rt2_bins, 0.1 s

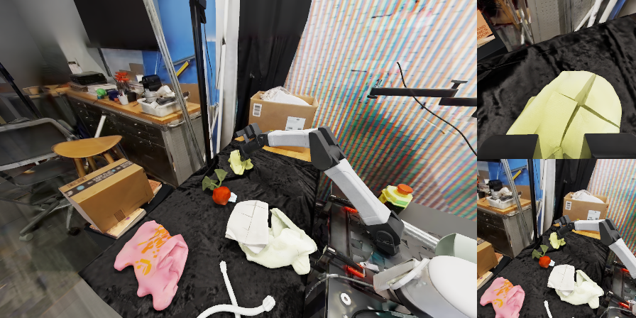R 624 -146 35, 70 -16 -69, -22 -98 1, 8. Camera 233 469 548, 46 -68 -57, -81 -58 4

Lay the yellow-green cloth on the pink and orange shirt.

0 126 128 121 129 132 128 255
